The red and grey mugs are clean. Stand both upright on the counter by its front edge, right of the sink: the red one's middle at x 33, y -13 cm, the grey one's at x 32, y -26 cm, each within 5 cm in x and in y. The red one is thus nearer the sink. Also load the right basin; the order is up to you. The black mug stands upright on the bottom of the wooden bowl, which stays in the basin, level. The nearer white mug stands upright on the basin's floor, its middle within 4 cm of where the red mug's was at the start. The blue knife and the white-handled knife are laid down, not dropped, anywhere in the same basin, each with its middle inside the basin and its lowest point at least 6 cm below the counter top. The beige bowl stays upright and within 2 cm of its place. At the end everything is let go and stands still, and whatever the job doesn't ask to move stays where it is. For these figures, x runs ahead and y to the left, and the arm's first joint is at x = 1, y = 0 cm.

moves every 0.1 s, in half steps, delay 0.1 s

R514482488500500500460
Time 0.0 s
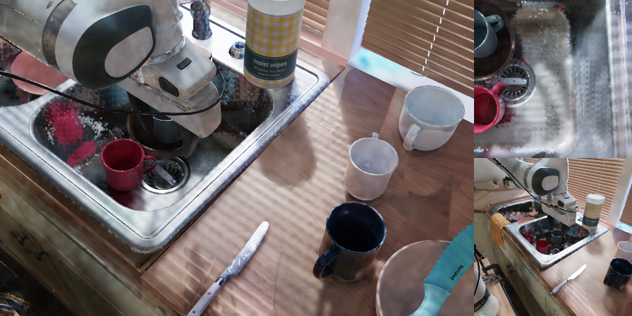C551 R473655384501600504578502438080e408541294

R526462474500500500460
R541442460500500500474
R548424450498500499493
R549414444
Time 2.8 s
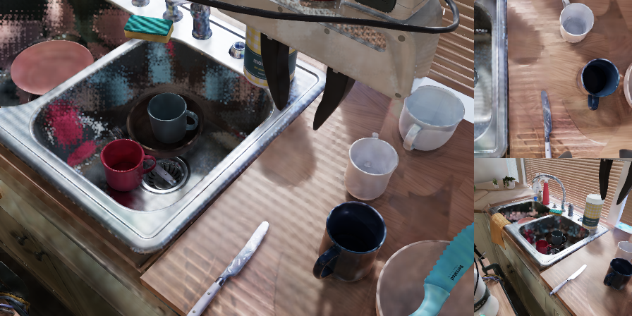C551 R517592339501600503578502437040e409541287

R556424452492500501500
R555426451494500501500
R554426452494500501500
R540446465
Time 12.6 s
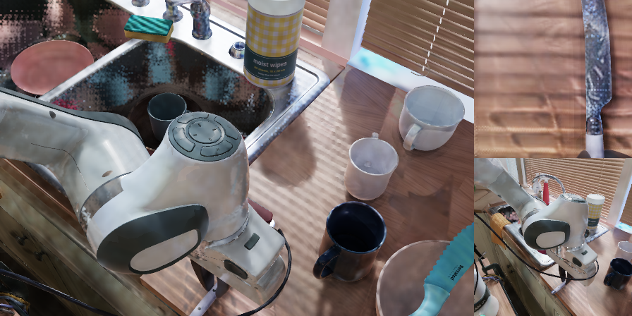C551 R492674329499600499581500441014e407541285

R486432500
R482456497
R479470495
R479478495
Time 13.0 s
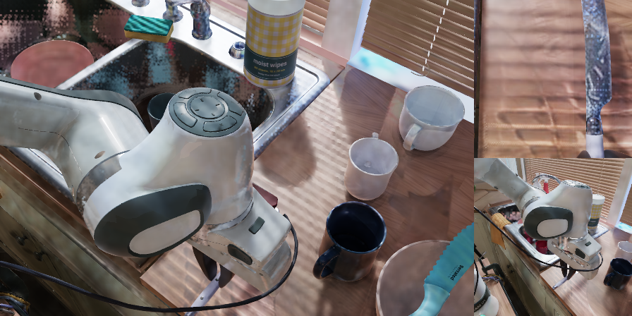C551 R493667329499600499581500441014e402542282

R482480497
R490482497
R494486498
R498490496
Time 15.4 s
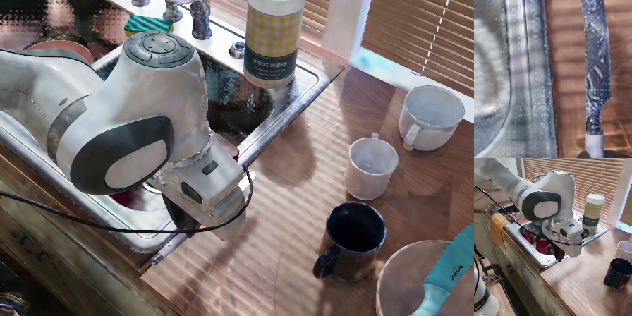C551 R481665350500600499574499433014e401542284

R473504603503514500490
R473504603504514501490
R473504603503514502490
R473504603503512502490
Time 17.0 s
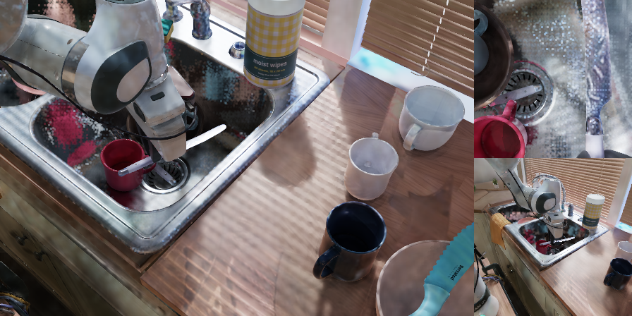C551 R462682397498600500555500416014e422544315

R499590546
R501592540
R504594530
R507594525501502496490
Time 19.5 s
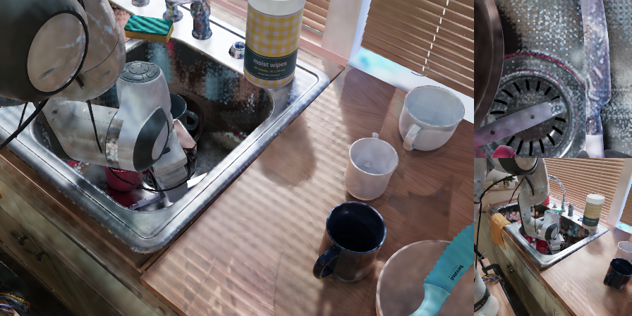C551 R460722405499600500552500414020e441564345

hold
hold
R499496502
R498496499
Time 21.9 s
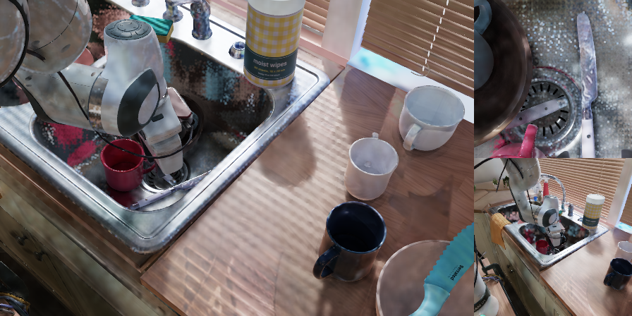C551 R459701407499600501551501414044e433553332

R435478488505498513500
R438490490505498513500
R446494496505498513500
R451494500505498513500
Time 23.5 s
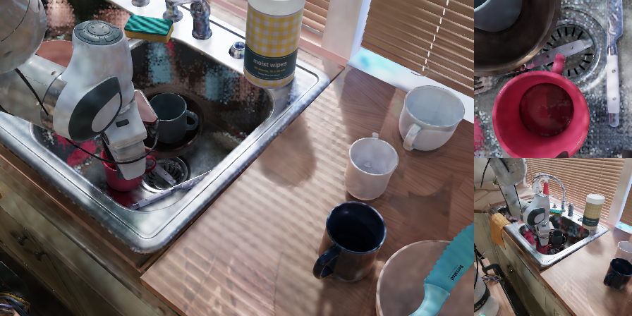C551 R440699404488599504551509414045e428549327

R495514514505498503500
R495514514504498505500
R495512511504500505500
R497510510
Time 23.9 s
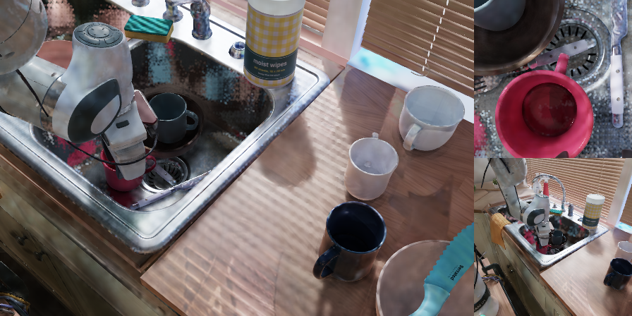C551 R440699405488599505551511415045e428549328

R501504508
R503500507
R503496507
R500496503
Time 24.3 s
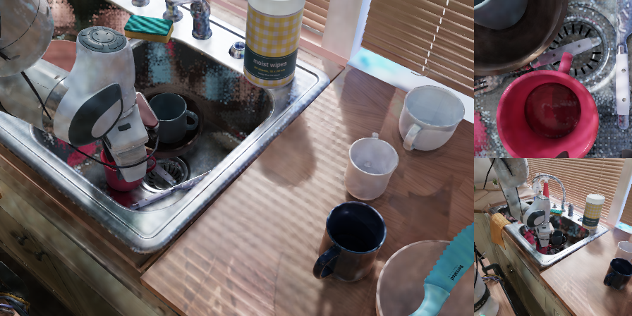C551 R440701405486599506551512415045e429550329

hold
hold
hold
hold
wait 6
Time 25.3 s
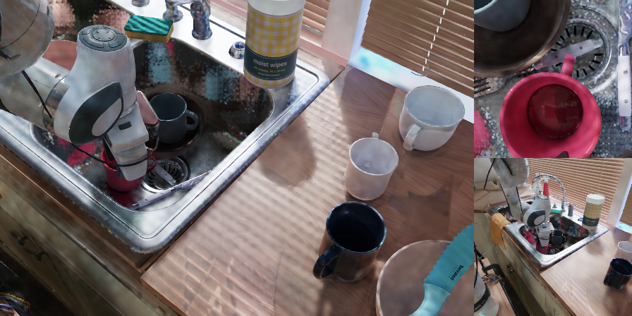C551 R440701406486599506551513415045e430550329

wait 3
R517512510
R534526522
R539542525
R539560525
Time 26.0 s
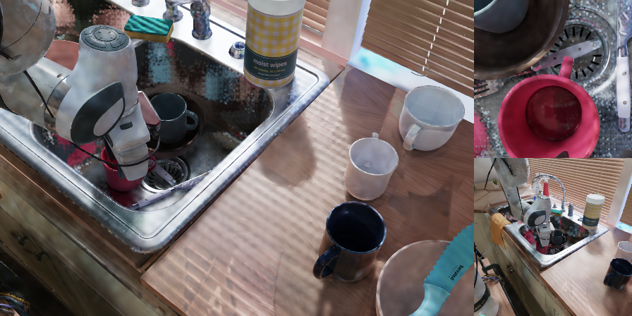C551 R441701406486599506550513414045e430551330

R528564520
R519562518
R513546516
R508530516503496495500
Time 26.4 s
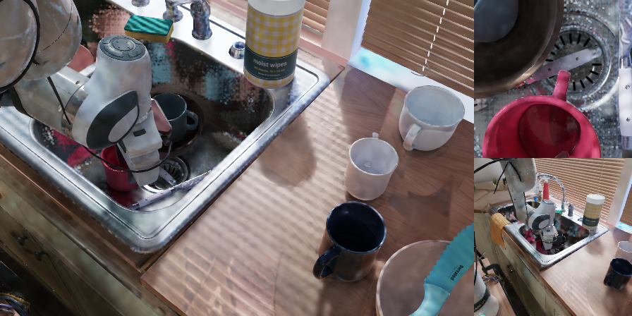C551 R444708407484599505549512414045e435554335

R510518514503496495500
R509510511502496494500
R509508511502496494500
R507508510502496494500
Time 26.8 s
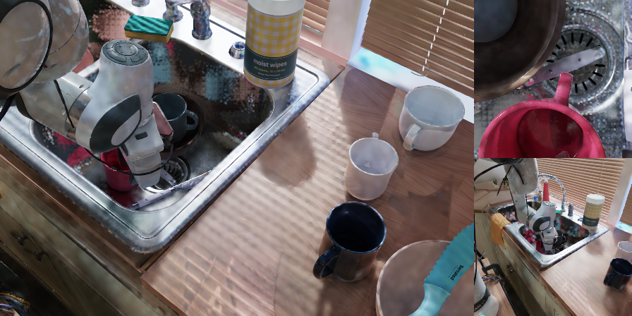C551 R444709408484599505549512414045e436556336

R506510509502498494460
R503510507502500497460
R499508504501502498469
R499504502500502500488
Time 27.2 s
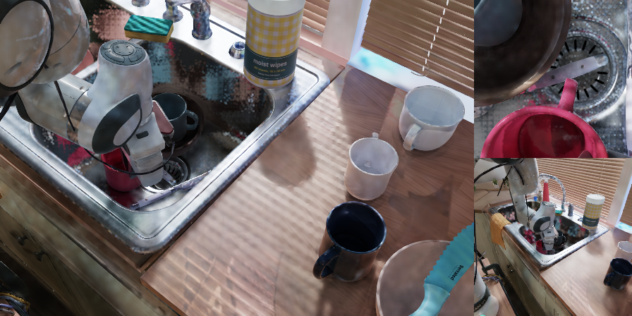C551 R445710409487599506552512415011e436556337

R500506497499502502490
R500506497499502502490
R500506497499502502490
R498476496
R498448496
R498408496
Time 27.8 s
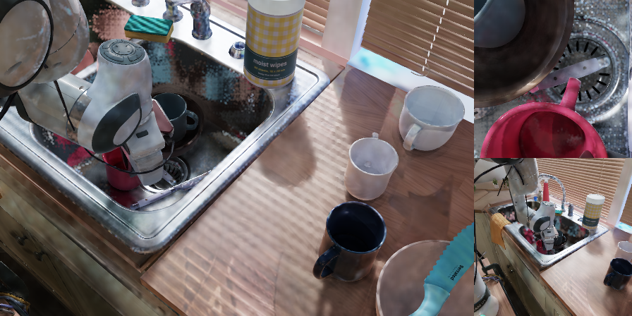C551 R445710410487599507552513415010e435556337

R499370492
R499336492
R499358487
R496354482
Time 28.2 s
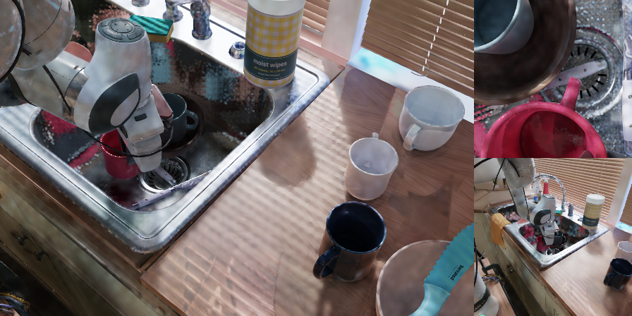C551 R446699411487599506551512415010e432552331

R493368478
R491372474
R492400477
R492428480
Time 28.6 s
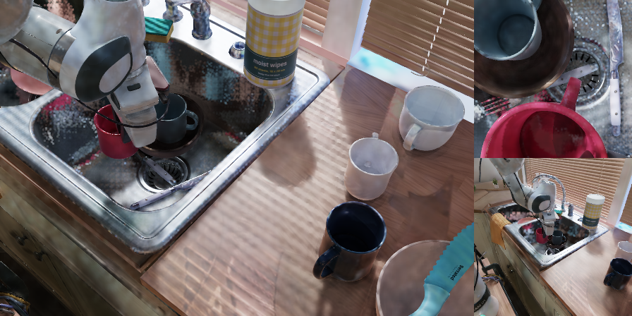C551 R446683411487599506550511414010e424546322

R491454481
R491470481
R491476481
R494476484
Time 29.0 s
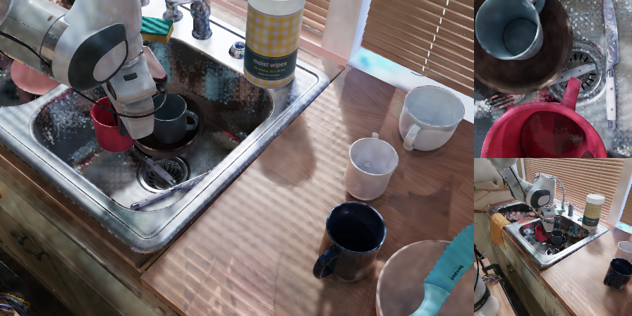C551 R446678410487599506550512414010e421544318

R497476488
R497482493
R498490496
hold
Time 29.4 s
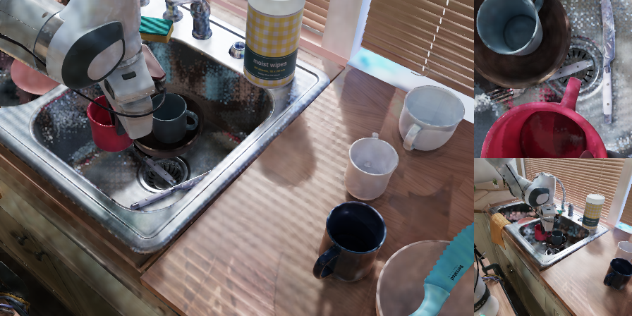C551 R445675409486599506551512415010e419543315

R500504503
R501506506
R503506507
R503506507
R503506507
R503506507
R503506507
R503506507
R503504507
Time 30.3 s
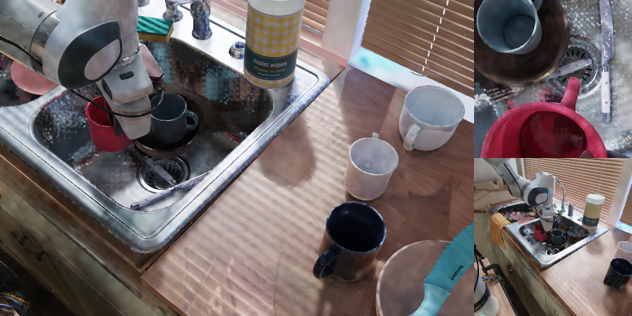C551 R445675408487599506551512415010e418543314

R503502507
R503500507
R504500505
hold
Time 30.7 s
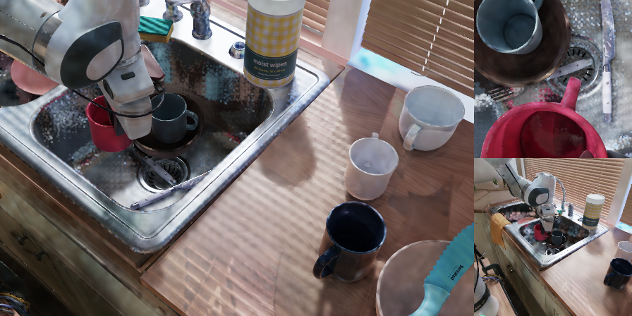C551 R445675408486599506551512415010e419543315

hold
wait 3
R501466496
R503432492
R511408478
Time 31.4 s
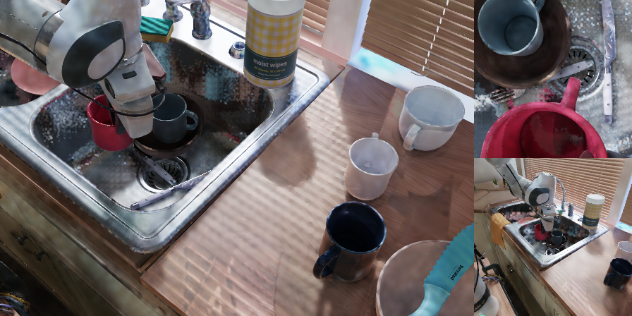C551 R445675409486599506551513415010e418543314

R515390459
R523396437500500497491
R527410421
R532434407
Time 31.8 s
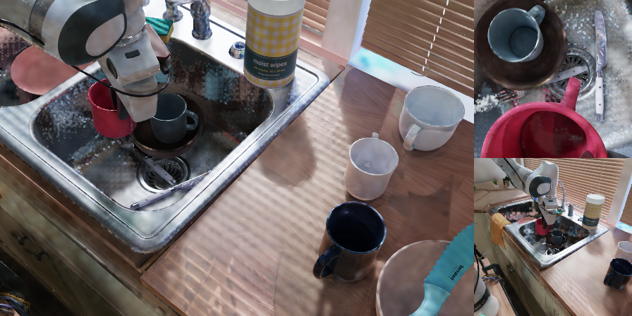C551 R449663407486599507551513415010e414542308

R533456398498502496491
R535474392
R535484392
R535490392500502497491
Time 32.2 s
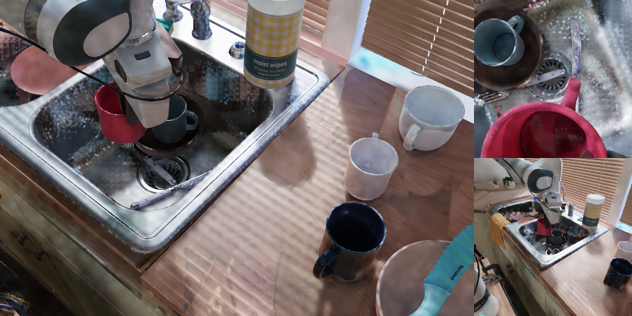C551 R456657396488599507552512415010e408541299

R535490392
R535490392499500494491
R534488394
R534488394497500493491
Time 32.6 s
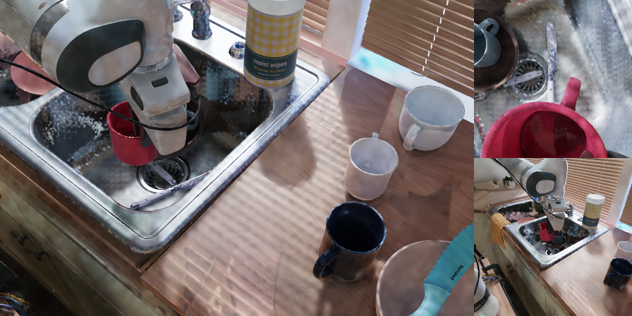C551 R463657384488599508551513415010e404541294

R535488392497500493491
R536488391497500493491
R537488389496500495491
R536488391496500495491
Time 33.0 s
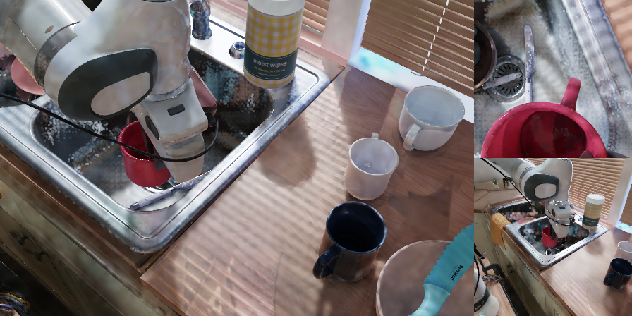C551 R470657372489599509551513415010e401541289

R535488392496500495491
R535490395496500495491
R533490396496500495491
R533490396496498495491
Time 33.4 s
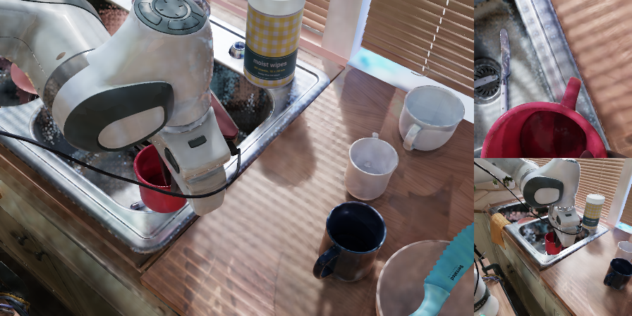C551 R478656359491599509551513415010e398542285

R532490397496498495491
R532490397496498495491
R530490399496500495491
R529492400496500495491
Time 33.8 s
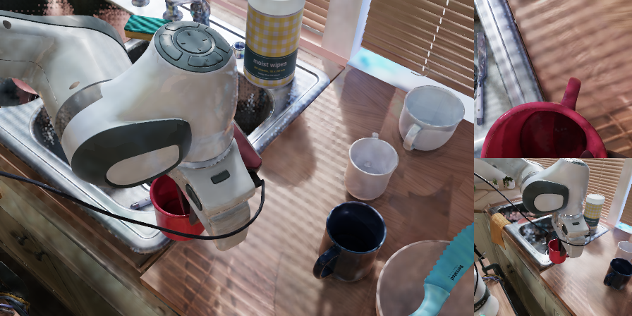C551 R485656347493599510552512415010e396543284

R525492407496500495491
R513492426
R502508445
R496518460
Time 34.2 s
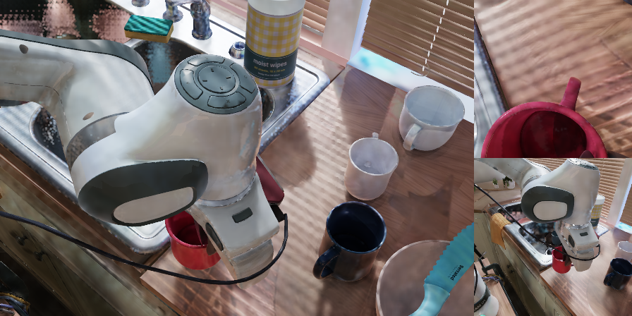C551 R491656336494599510551512415010e396543283

R493526468
R496526475
R498526479
R497526483
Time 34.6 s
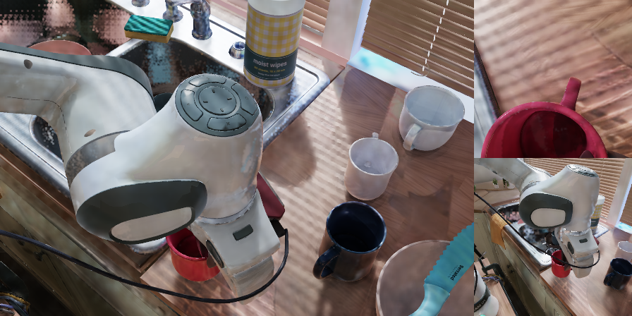C551 R491659333494599510551512415010e396543283

R499526484
R500526486
R500526486
R499528487
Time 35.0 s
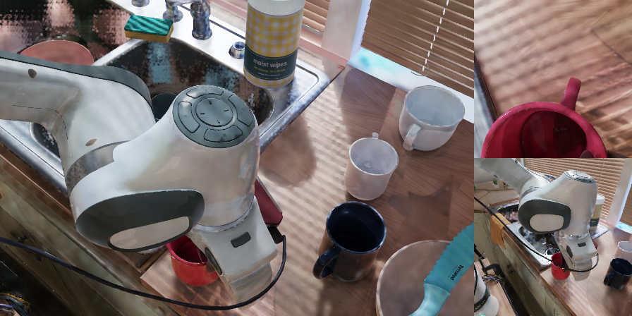C551 R491662332494599510551512415010e397543283

R499522487
R499516487
R498510489
R498506489
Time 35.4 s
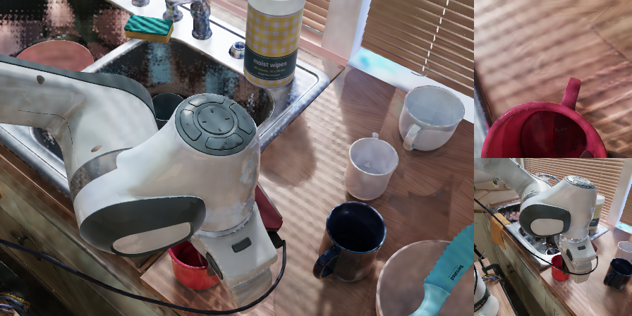C551 R491664332494599510551511415010e398542284

R497504490
R497504493498500499537
R497504493498500499537
R496504495498500499528
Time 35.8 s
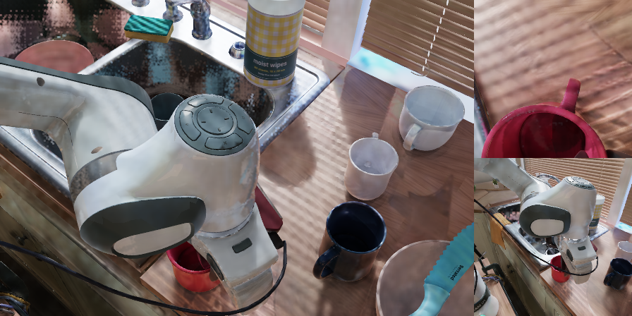C551 R491665331495599509552510415027e398542284

R495502497500500500508
R496502499
hold
hold
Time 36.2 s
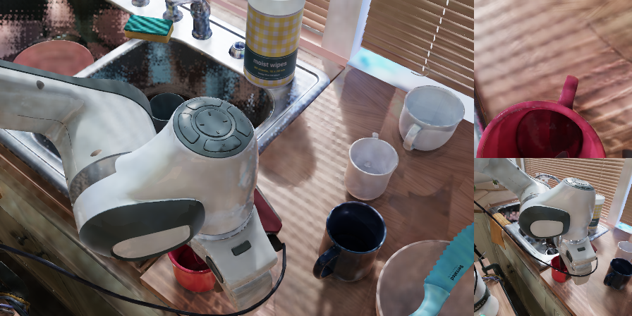C551 R491665331495600508552510415045e398542284

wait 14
R499466502
R499434502
R506404499
R512384497497500500500
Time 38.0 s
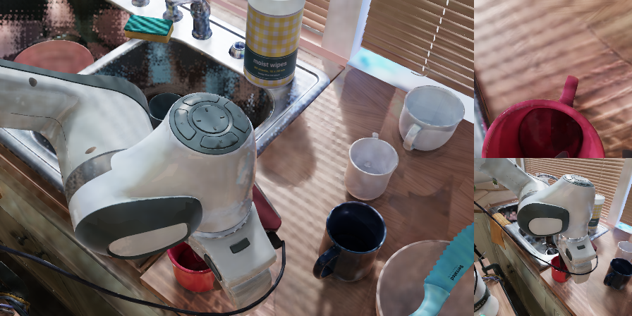C551 R491662331495599509553510415045e396543283

R533394489496498499500
R550414482494494501500
R570448474492492501500
R584474469490488503500
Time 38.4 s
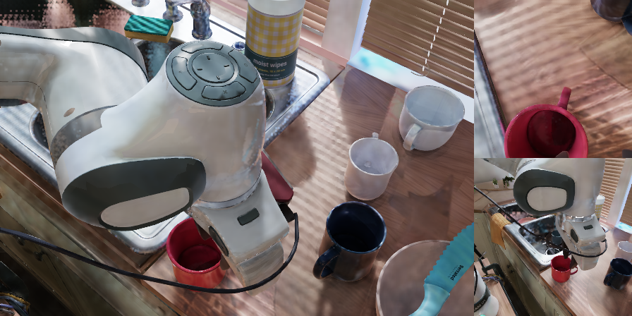C551 R495647330498599511553510416045e391545280

R596494465489486505500
R603506466488484506500
R609510467488484506500
R614512468487484505500
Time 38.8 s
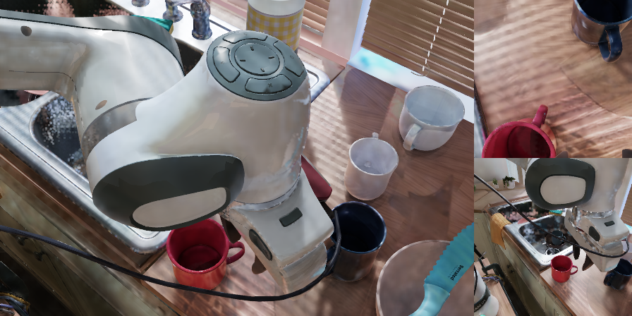C551 R505643326499599510557509418045e396543282

R615512469487484505500
R615510469488484503500
R614510471488484503500
R613510470488484503500
